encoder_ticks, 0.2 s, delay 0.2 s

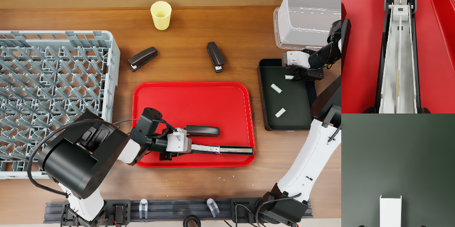R joints -26 151 133 -78 -12 -111, 447 -423 23, 1 24 -97, 99 -11 -2, 33. L joints -31 112 26 36 51 46, 191 -32 17, -8 -88 -47, -100 9 0, 29. Camera 64 30 785, 31 0 -95, -2 -100 0
1750,3763,3565,1159,1914,789,33,1694,3318,2345,2454,2628,2568,29

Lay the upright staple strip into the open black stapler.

1750,3755,3532,1189,1916,786,32,1695,3318,2346,2440,2634,2578,0
